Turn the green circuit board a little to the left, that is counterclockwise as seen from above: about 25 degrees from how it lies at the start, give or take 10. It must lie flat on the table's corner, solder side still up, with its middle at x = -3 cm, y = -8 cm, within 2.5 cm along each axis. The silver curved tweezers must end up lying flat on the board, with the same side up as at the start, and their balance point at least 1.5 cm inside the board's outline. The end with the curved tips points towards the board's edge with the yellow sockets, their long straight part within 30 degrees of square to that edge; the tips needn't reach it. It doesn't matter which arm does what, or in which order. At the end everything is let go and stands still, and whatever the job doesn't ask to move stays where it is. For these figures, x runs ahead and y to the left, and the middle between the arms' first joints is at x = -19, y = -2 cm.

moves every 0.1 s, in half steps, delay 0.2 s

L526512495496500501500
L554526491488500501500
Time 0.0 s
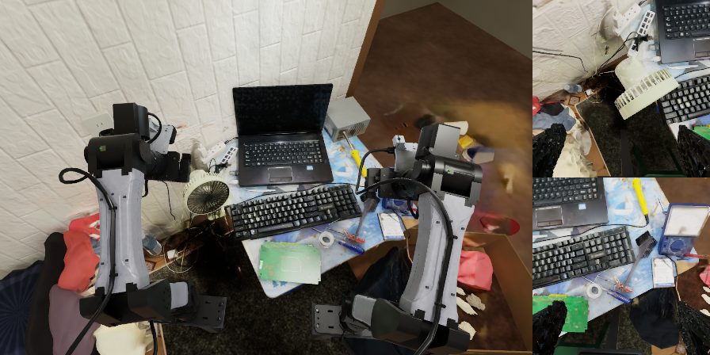C558 R575650339500589546600502496094 L441649349505589546600497494094

L575538485484500502500
L556528487488496501500
L547528486487490503494
L552530485484490502494
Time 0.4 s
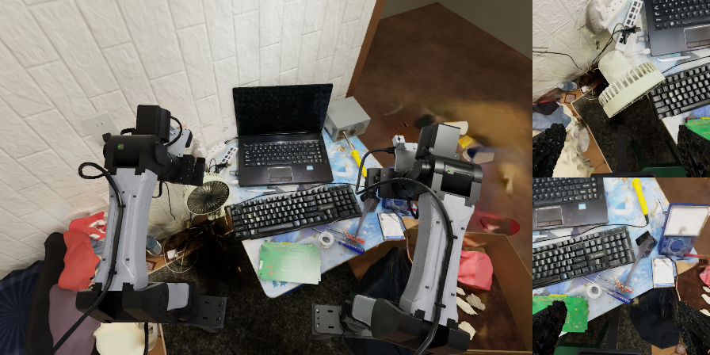C558 R575650339500589546600502496094 L451653349507591541599497489094

L569540482481492502500
L551538484481490502500
L547540482481488505500
L551540481481488505500
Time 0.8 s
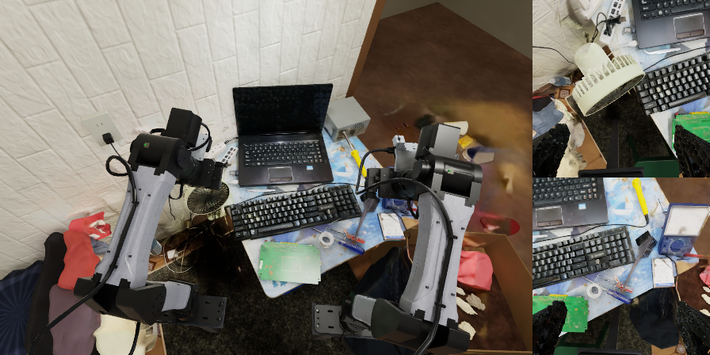C558 R575650339500589546600502496094 L461657347507593536599497488088

L566546474476492506500
L546540477479492506500
L546540477479490506494
L549538475480490507494
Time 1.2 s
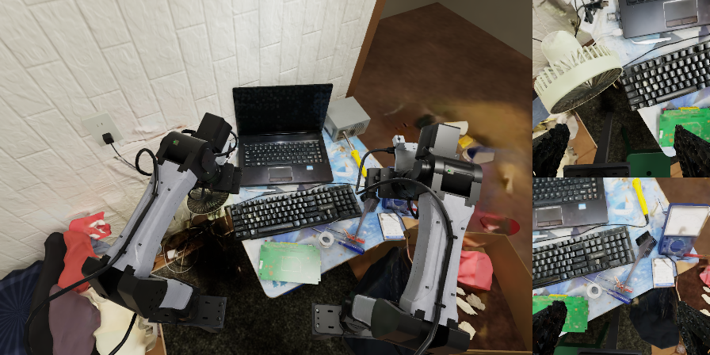C558 R575650339500589546600502496094 L472662346507595529599497488088

L564544471478492507500
L546536477480492507500
L544534479480490507500
L550532479482492506500
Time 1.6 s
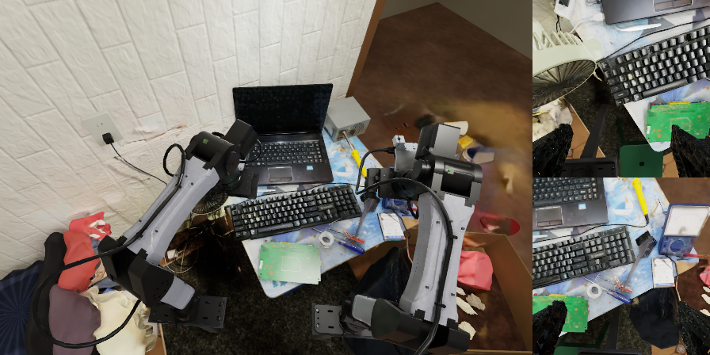C558 R575650339500589546600502496094 L483668344505598521599497488083

L566536477479494506500
L551524481484494505500
L550526479484494502494
L553532477481494502494
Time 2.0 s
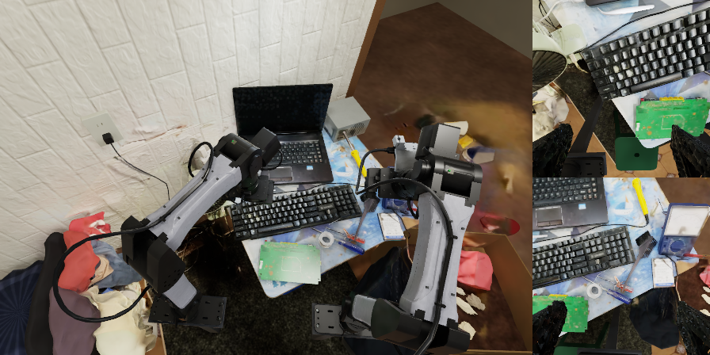C558 R575650339500589546600502496094 L492675342502599513599500489083

L566542474478496501500
L555534480481496502500
L553540480482496499500
L555540480482496499500
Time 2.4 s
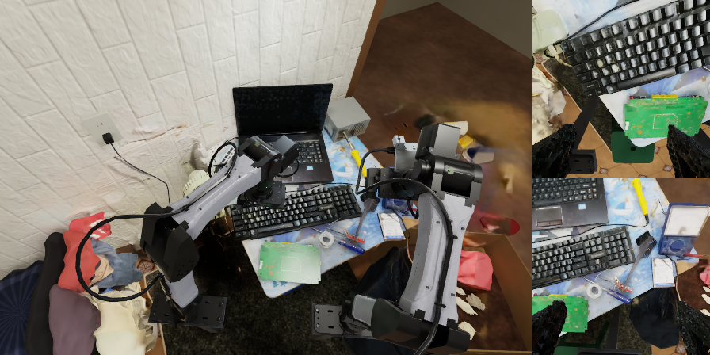C558 R575650339500589546600502496094 L500682340499600505599502489077

L564552478479496499500
L553544480482498499500
L549548478482496499500
L547552479482496499500
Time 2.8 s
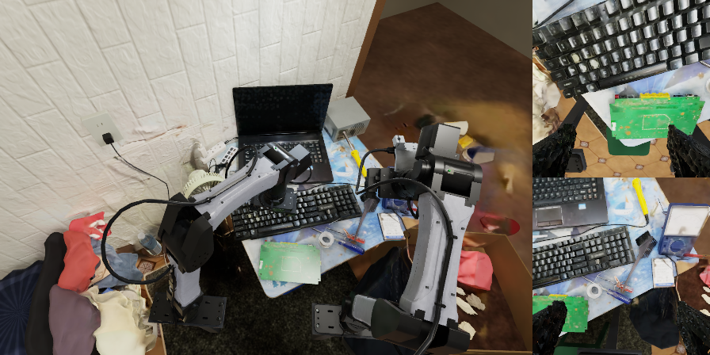C558 R575650339500589546600502496094 L507690339497600498599502489077

L550562477477498500500
L543556477480498500500
L534548479482498499500
L528536481484498499500
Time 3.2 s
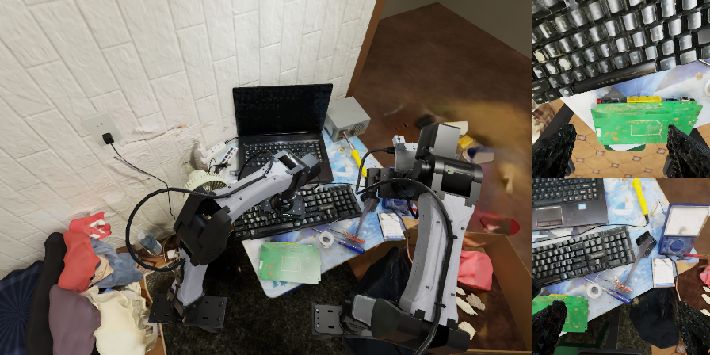C558 R575650339500589546600502496094 L514699337497599490599502489077

L524536479483498501500
L520538477484498502500
L519532478486498501500
L514524479487498503500
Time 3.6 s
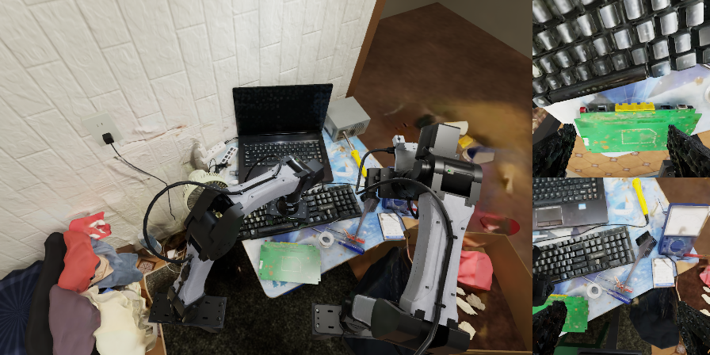C558 R575650339500589546600502496094 L517705337498599486599501489077

L509522478487498503500
L507524477485498504500
L507522477485498504500
L507522477486498505500
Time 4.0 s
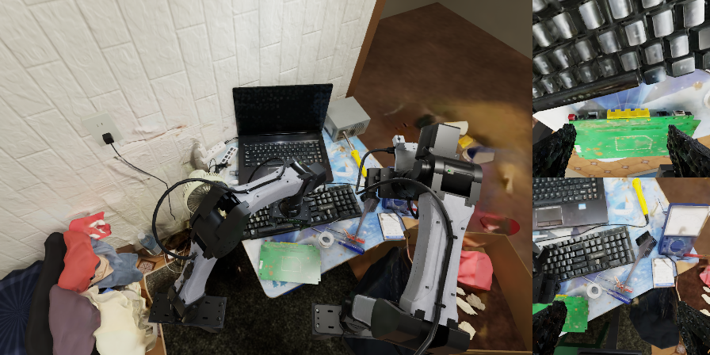C558 R575650339500589546600502496094 L520709336498599484599500489077

L504518476486498505500
L503512478488498504500
L501506479490498503500
L500504480490498503500
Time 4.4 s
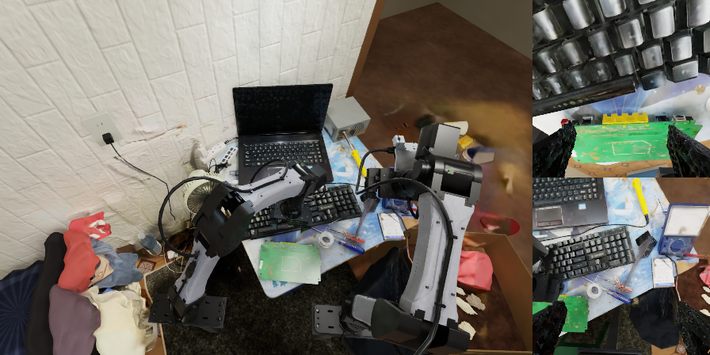C558 R575650339500589546600502496094 L521712336498598482599500489077

L500504480489498506500
L499504478489498506500
L497504480489498506500
L495500484491500505500
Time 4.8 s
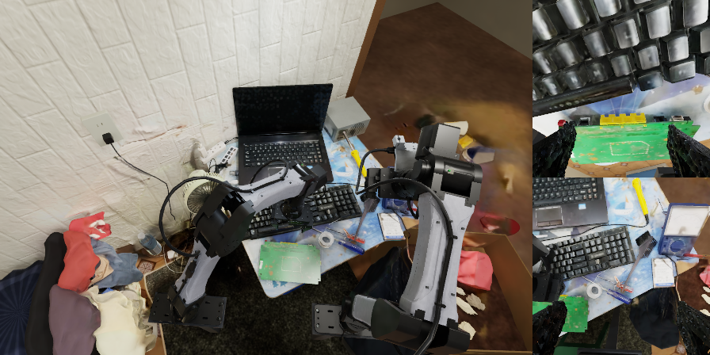C558 R575650339500589546600502496094 L521712336499598481599499489077

L494494489495500504500
L495494496
L496496498
hold
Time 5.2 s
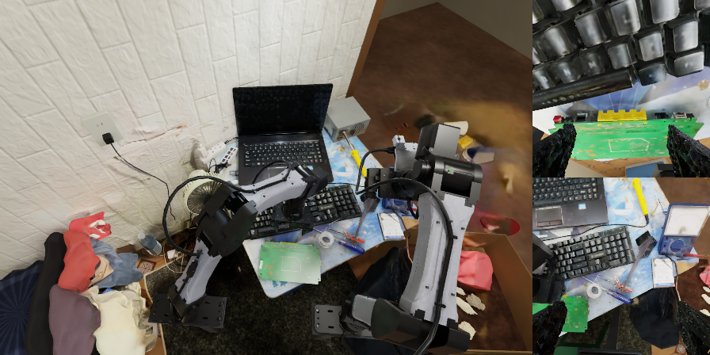C558 R575650339500589546600502496094 L521713334497597478599500489077

hold
hold
hold
L501514494
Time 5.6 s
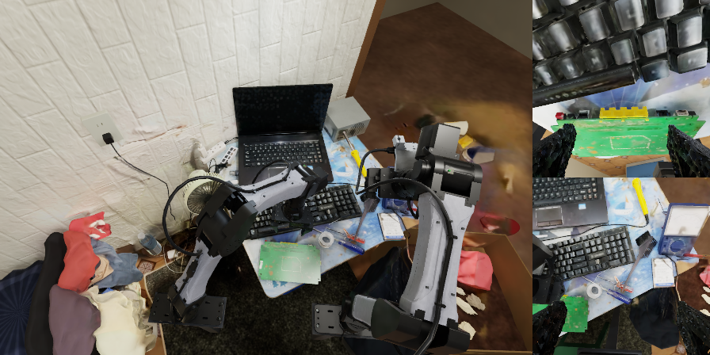C558 R575650339500589546600502496094 L521712333497597477599501489077

L499524488
L499532486500498500500
L497536487
L504528495
L504526499504498495500
L506524501504498495500
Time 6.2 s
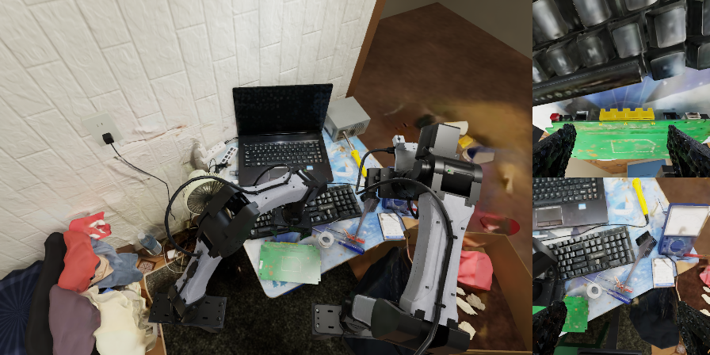C558 R575650339500589546600502496094 L520716331494597476599503489077

L504526499
L504526499
L504526499
L503522500
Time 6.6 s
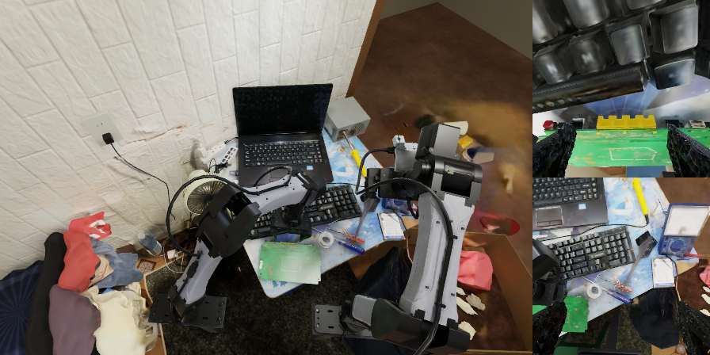C558 R575650339500589546600502496094 L520718330495597476599502490077

L503518500
L503516500
L502514499
L500514497
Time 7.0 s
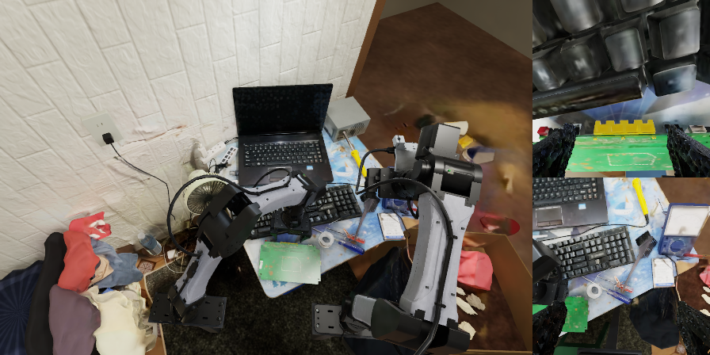C558 R575650339500589546600502496094 L520719330496597477599502490077

L499512498
L502506499
L504502502
hold
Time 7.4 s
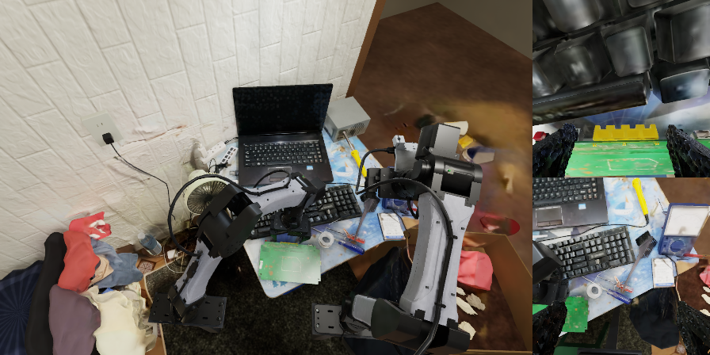C558 R575650339500589546600502496094 L520721330496597477600501490077

hold
hold
hold
L498500494500500500495
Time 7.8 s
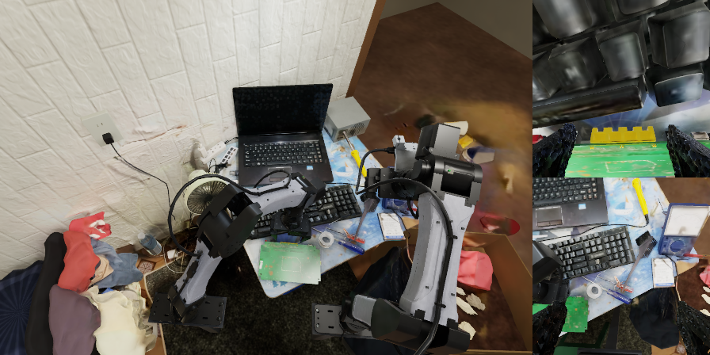C558 R575650339500589546600502496094 L521721330497597477600501490077

L495500491500500500495
L496500485500500500492
L499494486502500499492
L501490489502500499493
L501486492
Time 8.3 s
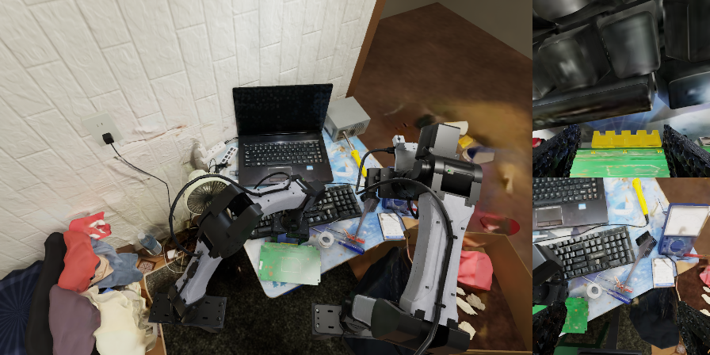C558 R575650339500589546600502496094 L520722329496597476600502490070

L501484494
L499482496
L499484496
L499484496
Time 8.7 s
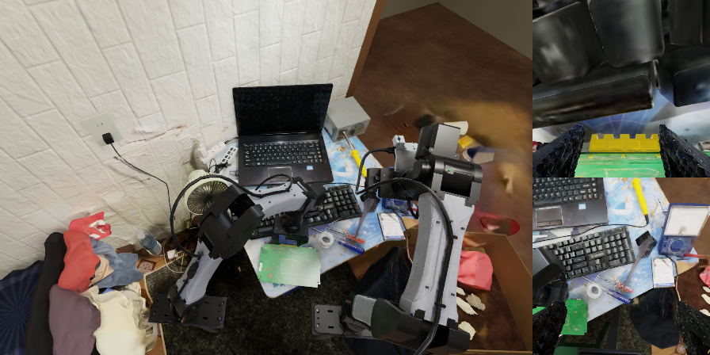C558 R575650339500589546600502496094 L520723328495597476600502491064

L499484496
L499484496
L500484497
L501484502503500498495
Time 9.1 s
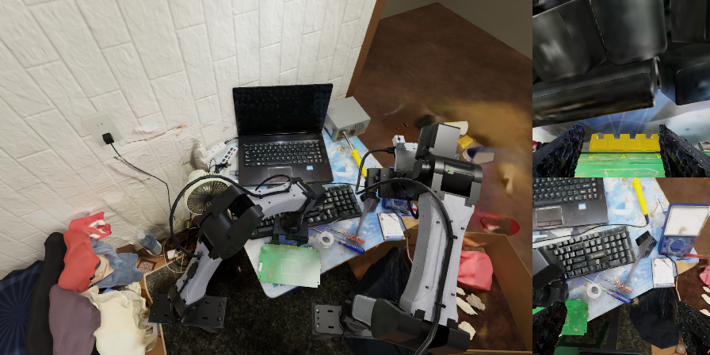C558 R575650339500589546600502496094 L520723327496597476600502491064

L501484504503500498495
L500488503503500498492
L500494503502500499492
L497498502500500500492
